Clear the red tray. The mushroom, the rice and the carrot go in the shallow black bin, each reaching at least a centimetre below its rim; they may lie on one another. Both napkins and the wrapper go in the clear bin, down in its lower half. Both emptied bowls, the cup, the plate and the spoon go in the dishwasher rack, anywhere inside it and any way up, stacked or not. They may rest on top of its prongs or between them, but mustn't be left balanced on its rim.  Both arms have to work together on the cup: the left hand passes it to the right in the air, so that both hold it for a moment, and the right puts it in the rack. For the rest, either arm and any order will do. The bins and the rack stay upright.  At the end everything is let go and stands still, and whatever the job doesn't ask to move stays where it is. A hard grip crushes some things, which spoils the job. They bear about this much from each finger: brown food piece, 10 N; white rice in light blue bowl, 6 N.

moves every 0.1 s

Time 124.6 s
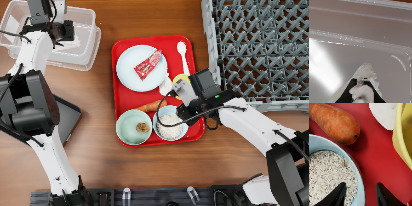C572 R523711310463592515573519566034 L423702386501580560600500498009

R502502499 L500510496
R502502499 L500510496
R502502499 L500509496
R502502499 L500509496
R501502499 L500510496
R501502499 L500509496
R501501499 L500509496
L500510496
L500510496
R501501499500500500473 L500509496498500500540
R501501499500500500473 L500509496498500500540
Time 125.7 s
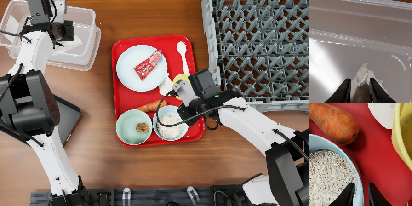C572 R524711310464592515573518566011 L423702386501580560600500498034

R501501499500500500489 L500510496497500500527
L500509496
L500509496
L500508496
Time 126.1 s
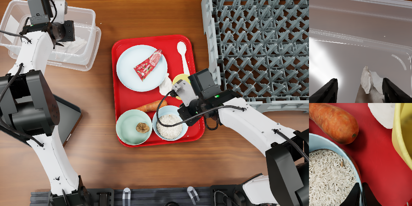C572 R524711310464592515573518566005 L423703385501580560600500498048

L500508496
L500508496
L500508497
L500508496
L500508496
L500508496
L500508497
L500508497
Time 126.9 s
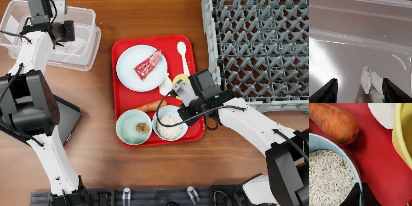C572 R523711310464592515573518566005 L423703385501580560600500498048

L500507497
L500506497
L500505497
L500505497
L500505497
L500505497
L500505497
L500505497
L500505498
L500505498
L500505498
L500504498
L500504498
L500504498
L500504498
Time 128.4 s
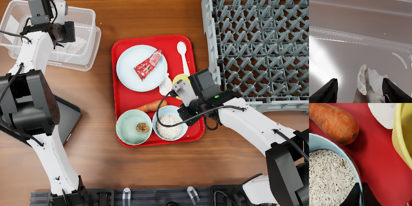C572 R523711310463592515573518566005 L423704385501581559600500498048

L500503498
L500502499
hold
hold
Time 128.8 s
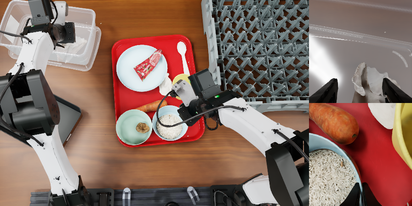C572 R523711310463592515573518566005 L423705385501581558600500498048

hold
R499488502504500502496 L499482502504500501500
R498476505508500504500 L499464503508500502500
R496456509515500507500 L499447504511500502500
R493437514520500510497 L498428505515500503500
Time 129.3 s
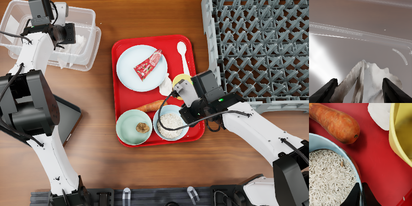C572 R524706310461590522573515567004 L423703384501581558600500498048

R493447513517500509497 L498429507515500503500
R488448510517498509497 L499425505516500503500
R483446508519497509497 L499427503515499503500
R470447508521494508497 L498427498514499503500
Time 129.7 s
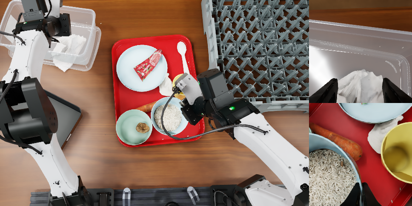C572 R521692313454581536570508570004 L423689385500575566600502498048

R461454507520492506497 L497426493514498502500
R458465506516491503497 L496428490513497502500
R456468509515492502497 L492436481510495501500
R453468513516492502497 L488443473507492500500
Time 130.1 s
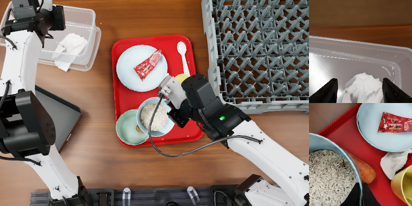C572 R508686312449575542562499579004 L422675382498570571600504500048

R451467514517492502497 L485447468506490500500
R464470513513494502497 L488454477506492500500
R463470512513494502497 L487457475505491499500
R457470513515493502497 L486462470503490498500
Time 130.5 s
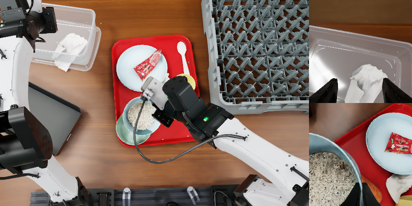C572 R497685312446572544555490583004 L419668373493571570600503507048

R449469512516491502497 L482461463502488498500
R461471511513493502497 L486460473505490499500
R461471511513494502497 L486460472505490500500
R456470511515493502497 L485464468502489499500
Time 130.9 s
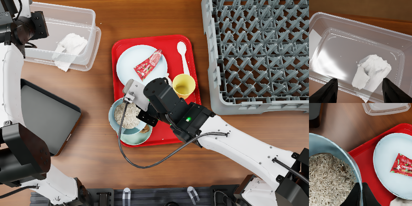C572 R486683313444569546548482586004 L414663364489574567599501515048

R447469510516491502497 L482466461501487498500
R460472509513493502497 L485466473504489500500
R461472509513494503497 L486464472504489500500
R456470509514493503497 L486467467502489499500
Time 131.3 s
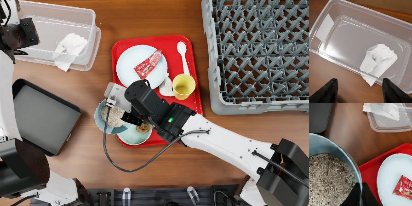C572 R474682313441566547540473588004 L410660354484578561597501525048

R447469508516491503497 L481465462502488499500
R458471507513493503497 L484462473505490501500
R460471507513493502497 L492464486507493502500
R456470508514493503497 L498470495508496502500
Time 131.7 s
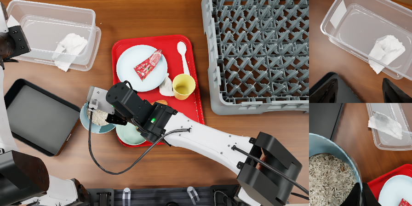C572 R462681314438562548532464588004 L406657346481580556595500532048

R447469507516492503497 L499472498508497502500
R458472505513494503497 L499471498508498502500
R459473504513494503497 L499471498508498502500
R456470506514493503497 L499471498508498502500
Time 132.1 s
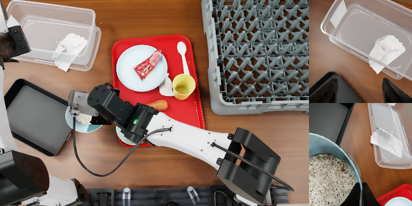C572 R451680314436559549525455586004 L406657346481580556595500533048

R447469505516492503497 L499471498508498502500
R458471504513493503497 L499471498508498502500
R459473503514493503497 L499471498508498502500
R456472503516492503497 L499471498508498502500
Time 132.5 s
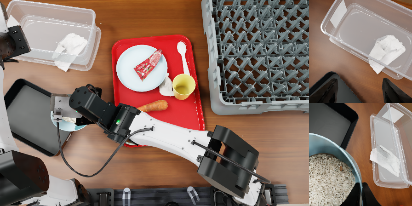C572 R439679314432555549517446583004 L406657346481580556595500533048

R450472502518491503497 L499471498508498502500
R448475499520489502497 L499474499507498502500
R447476498522488502497 L498481500505498502500
R459476500518491502497 L498492501
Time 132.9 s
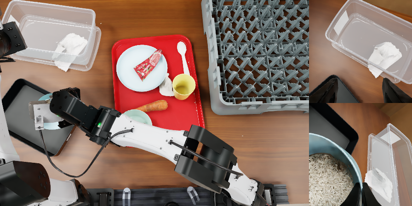C572 R424680313427548549507434574004 L406650346478576561594500534048

R463478498520490502497 L499499501
R462478498522489503497
R463481496525488503497
R468488493526487501497
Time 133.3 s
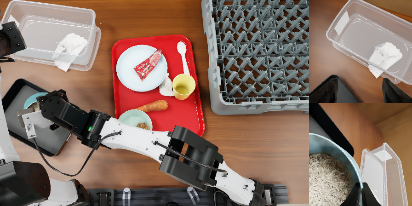C572 R415680312422538549500421561004 L405650345478576561594500535048

R476493491527487500497
R481494490528487500497
R487500488527487500497
R490512485526487497497
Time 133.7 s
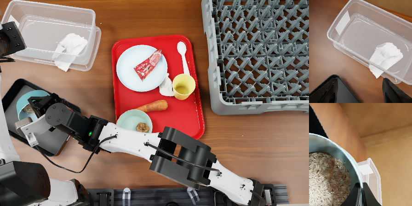C572 R410679310415521549498407537004 L405650345477576561594500535048

R491519484526488496497
R492517484525489496497
R492510486520490497497
R492503487519491498497
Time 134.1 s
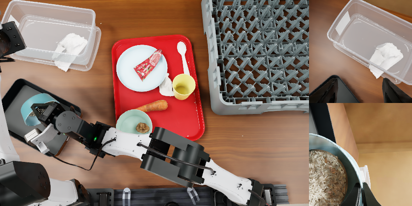C572 R409686308412514545493401516004 L405650346477576561594500535048

R492498488519491500497
R493499488518492501497
R494504487519492500497
R495507486520492500497
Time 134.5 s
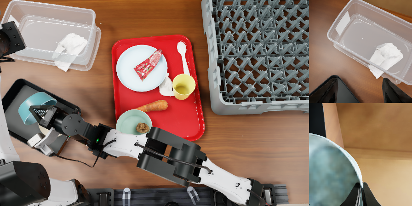C572 R409685306409503541496400497004 L405650346477576561594500535048

R495507487518493499497
R495506490512495498497
R495503492508496499497
R495499494505497500497
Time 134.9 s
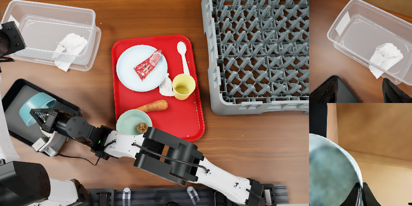C572 R409686304408500538495401486004 L405650346477576561594500535048

R495499494503497500497
R495500495502497500497
R495500495502498500497
R496500495
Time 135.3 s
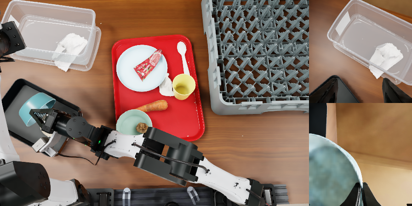C572 R408686304407499538494401485004 L405650346477576561594500535048

R496500495
R496500495
R496500496
R496500496
R496500496
R496500497
R496499497
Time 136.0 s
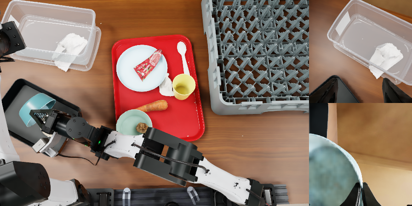C572 R408687303407500537494401484004 L405650346477576561594500535048

R496498497
R496496498
R497495498
R497495498
R497495498
R497495498
R497495498
R497495498
R497495499
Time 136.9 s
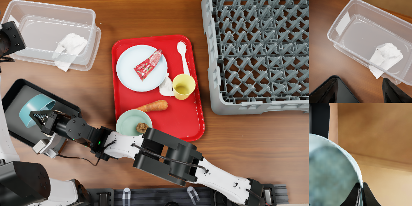C572 R408688303407500537494401484004 L405650346477576561594500535048

R497495500
R498495501
R498495501
R498494501
R498494501
R498479501501500504497 L509506501499504500500
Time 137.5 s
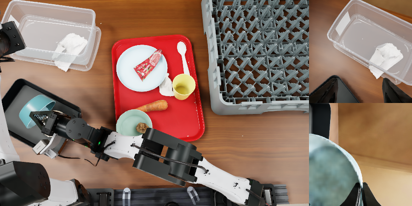C572 R408688302407500536493402484004 L405650346477576561594500535048

R499464501502500507497 L519511501498507500500
R499463501502500507497 L519513500497507499500
R500448501503500509497 L526519498495509499500
R501433500504500512497 L529521497494511500500
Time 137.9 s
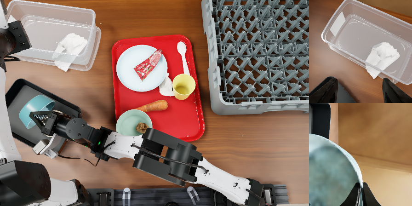C572 R408687302407500536494402484004 L409652347480576561595500531048

R501432501504500512497 L526519496495510500500
R503420500505500514497 L527517496495511500500
R505415499505500515497 L529517496495511500500
R505425500504500513497 L525515496496510500500
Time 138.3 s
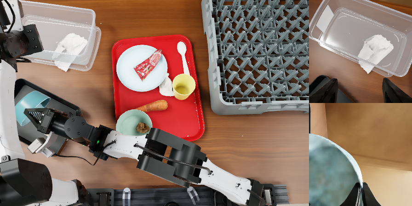C572 R408677302407494536499402482004 L416656348484579559597502523048

R504436500504500511497 L519512495497508500500
R510436500503501511497 L520513495497508500500
R517430500503502511497 L527516495496511500500
R518429500502502511497 L527515494496511500500
